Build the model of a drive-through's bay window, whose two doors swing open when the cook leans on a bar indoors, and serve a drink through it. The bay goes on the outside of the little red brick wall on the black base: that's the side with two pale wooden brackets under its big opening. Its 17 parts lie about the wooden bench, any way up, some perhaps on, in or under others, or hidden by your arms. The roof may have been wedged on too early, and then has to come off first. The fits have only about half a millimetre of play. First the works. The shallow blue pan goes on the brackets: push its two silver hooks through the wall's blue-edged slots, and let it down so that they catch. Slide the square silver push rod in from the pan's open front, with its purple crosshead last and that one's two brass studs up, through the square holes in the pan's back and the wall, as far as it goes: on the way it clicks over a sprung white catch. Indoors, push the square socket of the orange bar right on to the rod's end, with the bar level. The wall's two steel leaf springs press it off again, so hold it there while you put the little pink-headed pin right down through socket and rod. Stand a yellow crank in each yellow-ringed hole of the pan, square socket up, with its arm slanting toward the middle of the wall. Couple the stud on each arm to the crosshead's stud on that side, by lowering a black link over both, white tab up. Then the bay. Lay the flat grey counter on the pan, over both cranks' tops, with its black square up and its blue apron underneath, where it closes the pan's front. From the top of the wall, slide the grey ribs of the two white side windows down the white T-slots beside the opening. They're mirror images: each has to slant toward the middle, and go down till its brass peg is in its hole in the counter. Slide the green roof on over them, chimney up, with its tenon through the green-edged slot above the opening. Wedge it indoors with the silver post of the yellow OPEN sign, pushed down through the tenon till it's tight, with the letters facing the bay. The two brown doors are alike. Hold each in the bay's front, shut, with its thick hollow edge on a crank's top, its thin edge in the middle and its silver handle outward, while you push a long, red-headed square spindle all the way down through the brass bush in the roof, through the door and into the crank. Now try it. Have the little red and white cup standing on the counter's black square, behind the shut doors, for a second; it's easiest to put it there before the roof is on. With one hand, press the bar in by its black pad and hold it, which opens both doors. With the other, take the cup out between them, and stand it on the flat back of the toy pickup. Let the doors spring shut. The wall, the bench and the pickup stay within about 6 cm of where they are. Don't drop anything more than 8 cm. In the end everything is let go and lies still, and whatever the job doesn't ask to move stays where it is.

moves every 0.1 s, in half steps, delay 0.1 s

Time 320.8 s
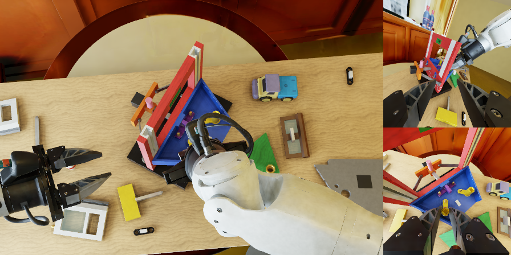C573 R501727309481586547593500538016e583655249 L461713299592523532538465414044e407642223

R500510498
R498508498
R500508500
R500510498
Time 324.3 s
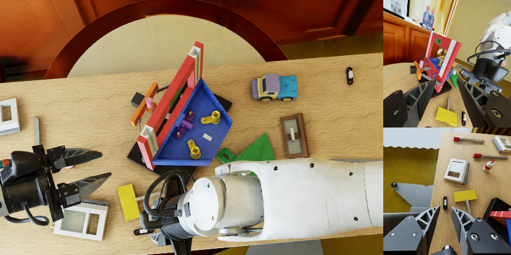C573 R481738275450586492484500599023e581642275 L461713299592523532538465414044e407642223

hold
hold
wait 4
R496508500
R492518499
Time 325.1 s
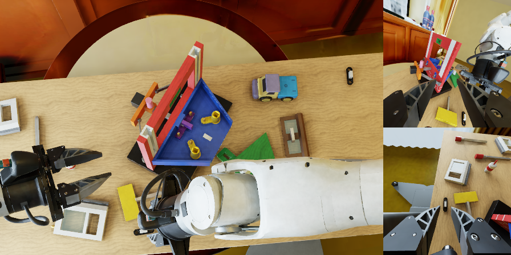C573 R481739275450586492484499599023e579642275 L461714299592523532538465414044e407642223

R487524493
R485528491
R483526493
R484524495
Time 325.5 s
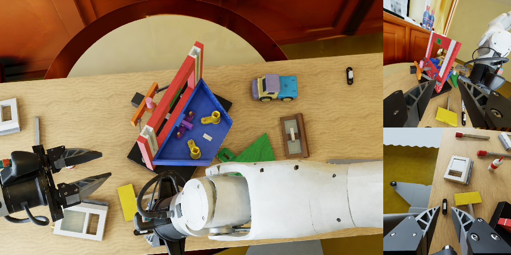C573 R478744275450586492484500599023e575644274 L461714299592523532538465414044e407642223

R487518493
R491514493
R494508496
R496502498
